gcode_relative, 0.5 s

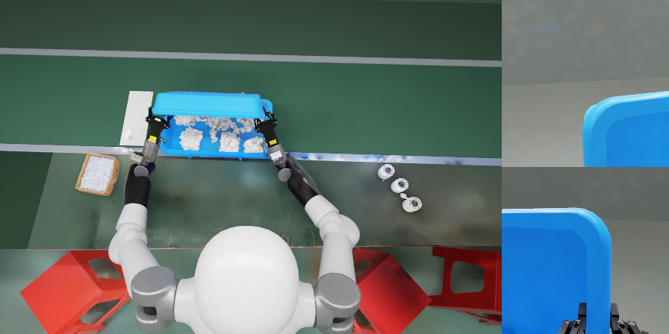R 630 -27 269, 68 40 62, 32 -91 24, 25. L 628 338 278, 73 -33 59, -27 -94 -19, 25. Camera 75 -13 1246, 33 1 -94, 4 -100 0

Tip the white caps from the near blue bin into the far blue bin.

T1 G91 G1 X-12.5 Y-0.7 Z9.2 A0.2 B-5.1 C-0.1 S0.0
T2 G91 G1 X-12.6 Y-0.7 Z9.1 A0.2 B-5.3 C-0.1 S0.0
